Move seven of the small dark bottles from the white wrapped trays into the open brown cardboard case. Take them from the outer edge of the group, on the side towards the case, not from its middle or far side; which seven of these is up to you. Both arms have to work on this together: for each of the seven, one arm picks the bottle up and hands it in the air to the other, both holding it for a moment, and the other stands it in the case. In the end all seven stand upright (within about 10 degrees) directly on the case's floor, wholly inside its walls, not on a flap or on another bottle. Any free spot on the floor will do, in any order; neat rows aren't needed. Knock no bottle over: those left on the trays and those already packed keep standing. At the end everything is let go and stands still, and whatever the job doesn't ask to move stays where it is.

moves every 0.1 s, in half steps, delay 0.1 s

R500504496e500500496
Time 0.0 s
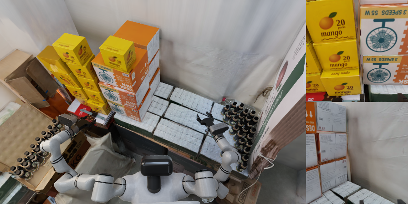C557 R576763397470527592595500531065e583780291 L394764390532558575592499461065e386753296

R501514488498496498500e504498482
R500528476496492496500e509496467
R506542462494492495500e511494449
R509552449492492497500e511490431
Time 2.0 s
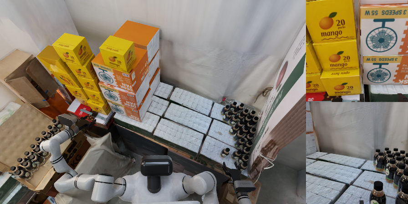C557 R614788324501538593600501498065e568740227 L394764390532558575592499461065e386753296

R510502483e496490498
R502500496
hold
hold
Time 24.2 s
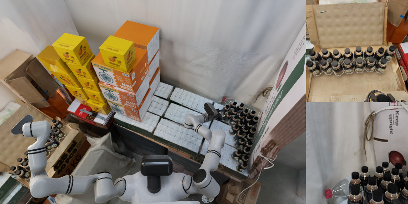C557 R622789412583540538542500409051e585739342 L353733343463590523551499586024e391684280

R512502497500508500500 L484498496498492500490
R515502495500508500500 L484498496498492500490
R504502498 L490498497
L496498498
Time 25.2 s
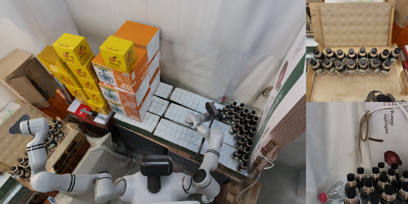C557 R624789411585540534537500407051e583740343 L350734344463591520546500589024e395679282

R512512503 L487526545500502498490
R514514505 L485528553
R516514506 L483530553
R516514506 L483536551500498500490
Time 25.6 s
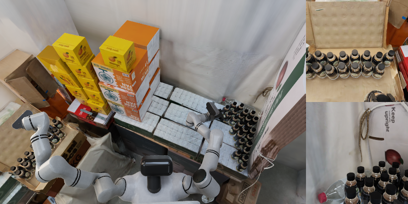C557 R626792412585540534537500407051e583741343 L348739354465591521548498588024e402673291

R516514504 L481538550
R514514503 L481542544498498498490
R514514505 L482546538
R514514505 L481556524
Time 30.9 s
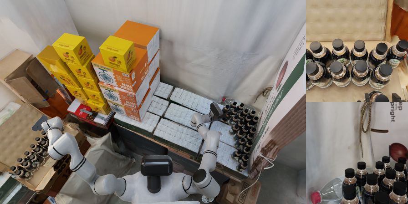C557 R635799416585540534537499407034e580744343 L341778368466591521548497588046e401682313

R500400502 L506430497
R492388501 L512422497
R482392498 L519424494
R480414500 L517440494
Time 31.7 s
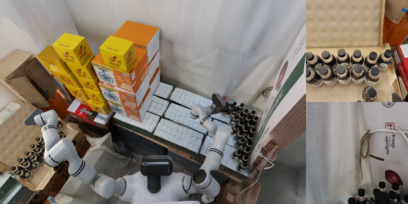C557 R631771415585539534537500407034e587729343 L345758366465591522548497588046e404675305

hold
hold
hold
hold
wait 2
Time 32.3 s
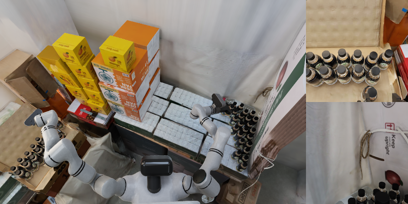C557 R631771415585539534537500407034e587730343 L345758365465591522548497588046e404675304

R490500503500496500490 L508500501500504500500
R481500504500490500490 L514500501500508500500
R465498505502482498490 L532498503500518502500
R455496504502476496490 L544498504498524504500
R443498506500468496490 L558494508500530502500
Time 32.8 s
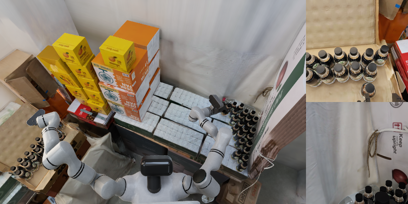C557 R624771416581539543547500412034e590730341 L350758365466591524556499583046e404674301

R439496504502466496490 L561494508500534502500
R439496504502466496490 L562494506502534500500
R438498502500466498490 L562494506502534500500
R436498502502466498490 L562496506502534500500
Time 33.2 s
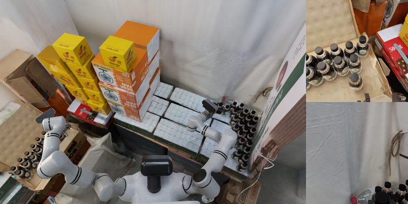C557 R610771418569537563567500426034e595729337 L362757366472591530573500568046e401674292

R436496502502466498490e524506478 L564496506502534500500
R434498501502466498490 L564496504502534500500
R434498499502466498490 L564496504502534500500
R434500497502464498490 L562496504502534500500
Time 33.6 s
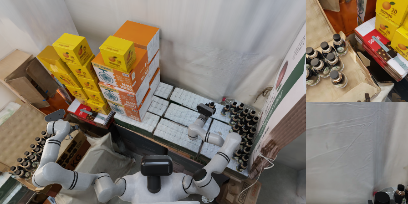C557 R595770419551535579584501446034e600730333 L375757367480591537588500548046e397677285

R434498495502464498490 L562496504500534500500
R434498493502464498490 L562498502500534500500
R435498491502464498490 L564498502502534500500
R435498489500466498490 L564498502502532498500
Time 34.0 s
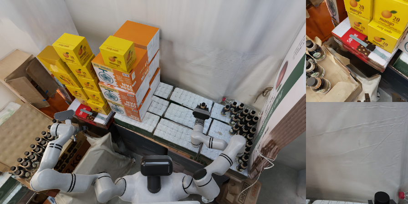C557 R580770418528533590595501470034e605728329 L388757368489590542597500525046e395679281

R435498487500466498490 L562498504500532498500
R433498487502464500490e526500464 L564498502500534500500
R435500485500464500490e526500462 L564496502502534500500
R436502481500466500490 L564496504502534500500
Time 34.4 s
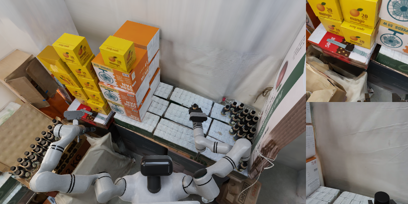C557 R565770416504533594600500496034e609726323 L401756368500590543600500500046e394680281

R436498481500466498490 L564498504500532498500
R434500479500464498490 L564498502500532498500
R436500477500464500490 L562498502500532500500
R438502476500466500490 L564498502500534500500
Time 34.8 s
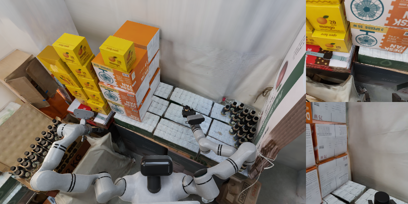C557 R550770412479532592598500522034e612724317 L414756369511590543597500476046e395679282

R438498476500466498490 L564500502500534500500
R436498473498464500490 L562500502500532500500
R438498474500464500490 L560500500500530500500
R441500470500466498490e505506486 L562498500500532498500
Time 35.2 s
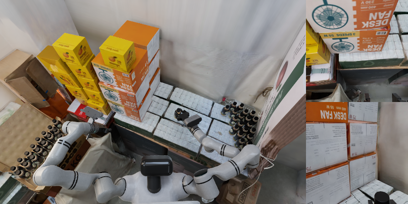C557 R536769407456533584589500546034e614721313 L427755369521589540588500453046e399675286

R439502468498466500490 L562500502500532498500
R437502465496464502490 L560500502500530500500
R439502466498464500490 L560500500500532500500
R437500464498464500490 L560502502500532500500
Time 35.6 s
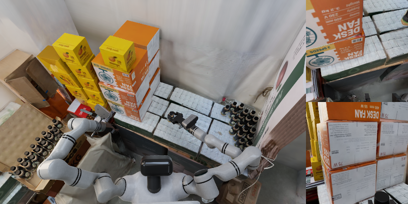C557 R524770400437534570574500568034e615722313 L440755370530589534574501433046e403672291

R436498461498464500490 L560504500498532500500
R436496459498464498490 L562502500498532500500
R436496457498464498490 L561502498498532500500
R438498456498464500490 L561504498498532500500
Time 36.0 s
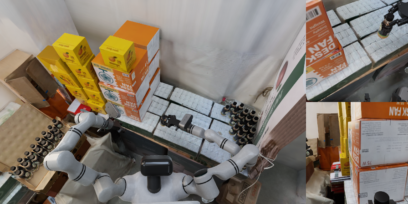C557 R511769392421535551554499584034e613724316 L452754370538589527556501417046e409670298

R438500456498464500490 L561504498496532500500
R438496454498464500490 L562504498496532500500
R439496452498462498490 L562504498498534500500
R445498452498464498490 L559504496498532500500
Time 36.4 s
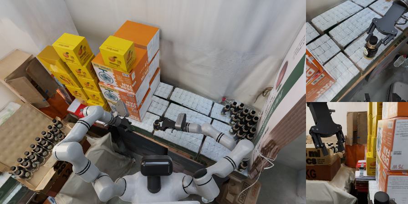C557 R499769383412537529531500595034e608725324 L465754371544588517534501406046e414670307

R452496459500470500490 L549506497498526500500
R463498466500478500490 L538506498498520500500
R471498473498482500490 L530504497498516500500
R474498475498484500490 L526502497498514500500
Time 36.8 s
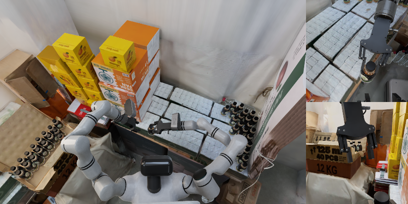C557 R491769376408538511512499599034e603726330 L474754371546588509517501401046e419671314

R478498480498486500490 L522502496498512500500
R482500482498488500490 L518502498498510500500
R485498486500492500490 L514502497498508500500
R489498489500494500490 L512502497498506500500
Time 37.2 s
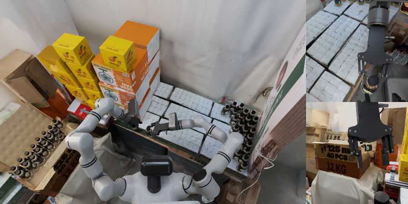C557 R487769373408539503503499600034e600727334 L478754371547588505509501400046e422672318

R489498489498494500490 L512502497500506500500
R489500489498492500490 L512502499500508500500
R487498487498492500490 L514502499500508500500
R493498491 L508502497
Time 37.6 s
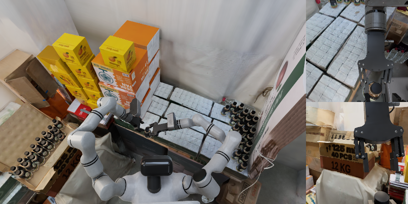C557 R485769371408540498498499600034e598727335 L481754371547588503505501400046e423673319

R496498496 L504502496
hold
hold
hold
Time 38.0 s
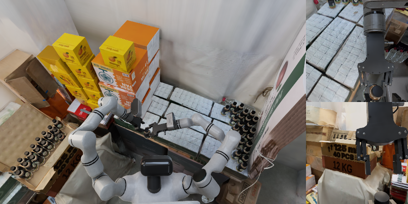C557 R485769370408540497497499600034e597727336 L481754370547588502504501400046e424673320

hold
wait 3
L506512501
L512522499
L514528499
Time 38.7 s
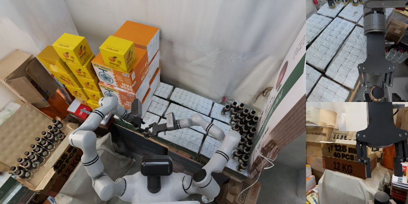C557 R485769370408539497497500600034e597727336 L482756370547588502504501400046e424673321

L514526499
L512524499
L510518501
L506512501
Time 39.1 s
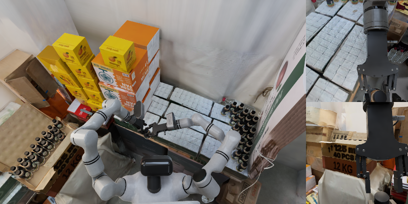C557 R485769370408539497497500600034e597727336 L485760370547588502503500400046e425674322

L504510500
L506512501
L508514501
L508514499
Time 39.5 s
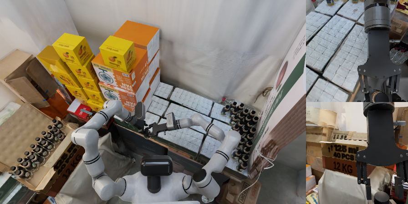C557 R485769370408539497497500600034e597727336 L486763370547588502504501400046e426675323

L504510500
L502504500498500500460
L500502500498500500460
L500500500500500500466
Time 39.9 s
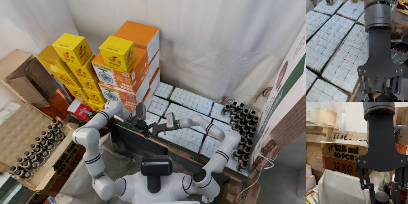C557 R485769370408539497497500600034e597727336 L487764370547588501503500400029e426675324

L500500502502500500477
L500500502502500500477
L500498504500500500477
hold
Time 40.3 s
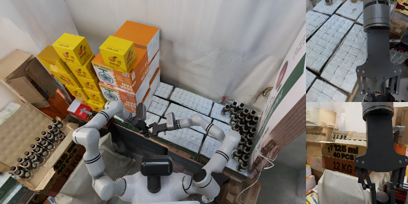C557 R485769370408539497497500600034e597727336 L487764370547588501503499400024e426675324

hold
hold
hold
R500502498500500500526
R500500498500500500526
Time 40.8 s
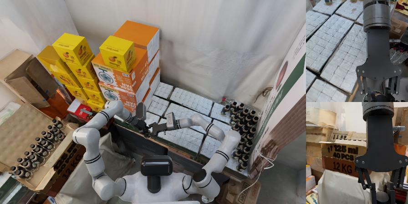C557 R485769370408539497497500600035e597727336 L487764370547588501503499400024e427675324

R500500498500500500522
R502500504502502500506 L501500494
R501500506 L501502492
R501500506 L501502494
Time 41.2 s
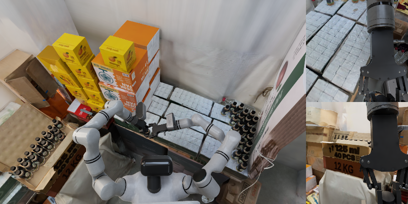C557 R484769369408539497496500600058e597727336 L487764371547588502503500400024e426675324

R502500504
R510500503 L492496499
R518500502 L486492499
R536502506498506500500 L468484501502494500490
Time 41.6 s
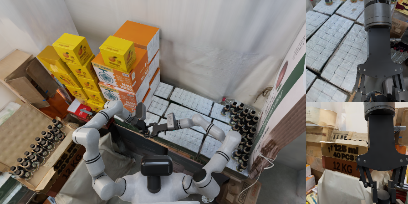C557 R486769370408539497497499600058e599727335 L486764370547588501503499400024e426675324

R549504513498512500500 L454480501502490500490
R560508522498522498500 L445474503500480500490
R565510529498530496500 L443472502500472500490
R569512533499534494500 L441472504502468502490
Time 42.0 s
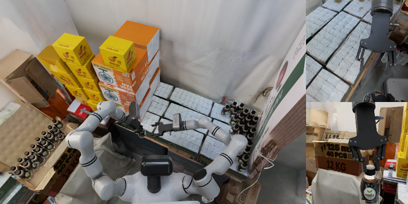C557 R495770373409540507508500600058e605725329 L477760370546588506514499401024e420673318

R569512537499536494500 L443470506502464502490
R567510537500536496500 L445470506502464500490
R567512535500536496500 L445470506502464500490
R567514533496538496500 L443470506502464500490
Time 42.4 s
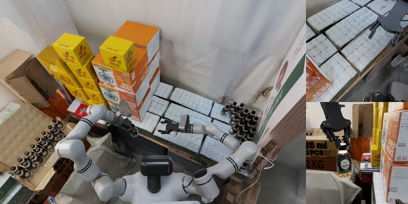C557 R509772380414543529532500595058e612720318 L465755371542589517539499408024e414670308

R567512533496538496500 L443470504504466500490
R569512533498536496500 L443470504502464502490
R569514531498536496500 L445470505502464502490
R569514531498538498500 L445470505502466500490
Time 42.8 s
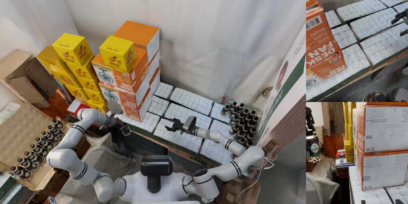C557 R522774387426545550556500583058e615716310 L453750371535589528563499422024e410669299

R569514529496538498500 L443472502502466500490
R569514529496536498500 L443472502502464502490
R567512529498536498500 L445472503500466502490
R568512527498536500500 L443474502500466502490
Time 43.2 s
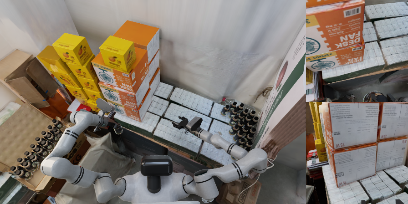C557 R536776394442547566575500566058e616712306 L441744372526590536581499442024e406670292

R568512527498536500500 L441478504502464500490
R570512527498536500500 L441484504502466500490
R566510527500536500500 L439490504500466502490
R566510527500536500500 L438494502500464502490
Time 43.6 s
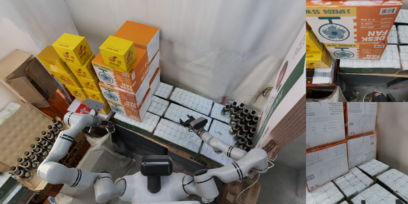C557 R550779400462548579590500544058e616710306 L429741372516590541594499465024e403672288

R562512524498536500500 L438498502500464502490
R562512524500536500500 L438500502500466500490
R560512524502534500500 L437498504500464500490
R562514522500534502500 L435498503500464502490
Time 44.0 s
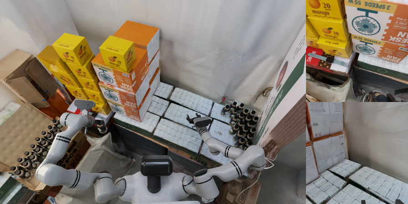C557 R564780405484548586598499519058e615713310 L416740373504590543600499492024e402673287

R562514522500536502500 L436500502500464502490
R564512525502536500500 L436500502498464502490
R562514522502536502500 L436500502498464502490
R564516523502536502500 L436502502498464502490
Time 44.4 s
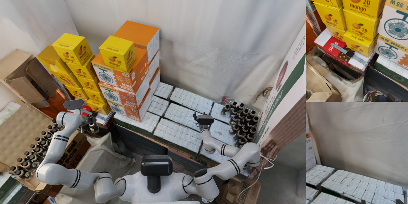C557 R578782410507547588600500493058e613718315 L403740373493591542598499519024e402672288

R562516520502534500500 L436502500498464502490
R560514520502534500500 L436500502498462500490
R560512520502536500500 L434502501498462500490
R560512522502536500500 L434504499498464502490
